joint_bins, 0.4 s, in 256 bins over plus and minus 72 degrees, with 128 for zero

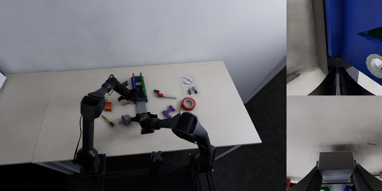R joints 63 119 -62 -66 33 -69, 293 19 34, 62 8 -78, -12 99 0, 40. L joints -13 133 -92 -44 59 8, 411 78 41, -6 -58 -81, 10 -81 58, 4. Camera -173 20 1005, 54 0 -84, -2 -100 -1

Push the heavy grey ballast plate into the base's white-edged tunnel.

124 131 122 131 127 121 0 128 128 128 128 128 128 10
